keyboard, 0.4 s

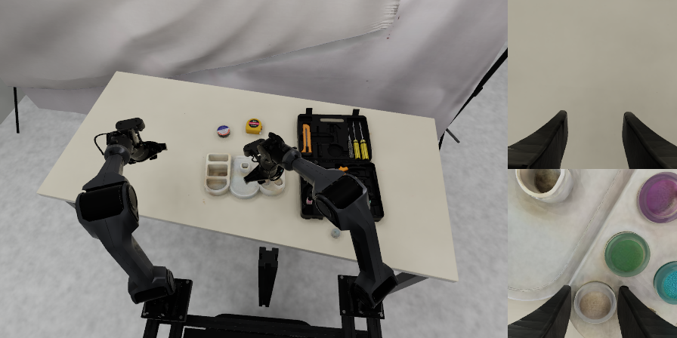R 26 903 501, -5 99 12, 89 -1 46, 34. L -372 826 546, -9 93 36, 97 0 25, 39. Camera 962, -1 86 51, 100 2 0

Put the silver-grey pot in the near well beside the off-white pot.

R> d13 r27 s11 i1 j1 z10
